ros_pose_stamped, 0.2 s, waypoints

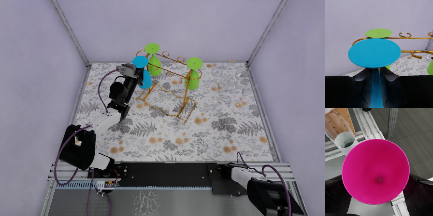R -463 -394 168, -33 -90 -28, -94 35 -3, 78. L 425 130 312, 88 -37 30, -38 -93 -1, 11. Camera -169 19 940, 50 1 -86, 1 -100 -1
right_pose: {position: {x: -0.4633, y: -0.3937, z: 0.1684}, orientation: {x: 0.449, y: -0.661, z: 0.353, w: 0.487}}
right_gripper: {position: 0.0783}
left_pose: {position: {x: 0.4255, y: 0.1301, z: 0.3123}, orientation: {x: 0.582, y: -0.119, z: 0.790, w: 0.152}}
left_gripper: {position: 0.0108}

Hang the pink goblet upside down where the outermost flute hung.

right_pose: {position: {x: -0.4634, y: -0.3937, z: 0.1684}, orientation: {x: 0.449, y: -0.661, z: 0.352, w: 0.487}}
right_gripper: {position: 0.0621}
left_pose: {position: {x: 0.4275, y: 0.1324, z: 0.3167}, orientation: {x: 0.572, y: -0.110, z: 0.798, w: 0.152}}
left_gripper: {position: 0.0000}
